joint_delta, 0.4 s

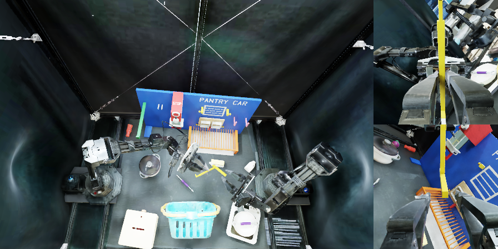R joints 41 -19 57 -91 79 86, 10 -157 247, 63 77 -10, 62 -42 67, 33. L joints 23 14 15 70 -70 -14, 11 -60 313, -64 -76 11, -62 43 -66, 7. Camera -231 66 1244, 45 -4 -89, 1 -100 5

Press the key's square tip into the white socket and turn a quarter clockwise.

R461506490477470497501 L500500500500500500493
